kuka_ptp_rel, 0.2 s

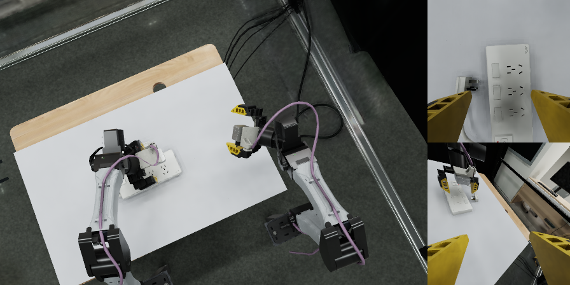R joints -5 70 40 -4 -45 -53, 339 -192 197, 65 66 -39, 76 -49 43, 94. L joints -18 119 89 -55 24 72, 370 91 61, -4 -40 -91, -100 3 3, 93. Camera 125 -34 1295, 18 -8 -98, -42 -91 0

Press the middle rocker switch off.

R: GRIP(94.4)
L: PTP_REL {A1 0.03, A2 0.35, A3 -0.91, A4 1.17, A5 0.04, A6 -0.04}
L: GRIP(52.1)
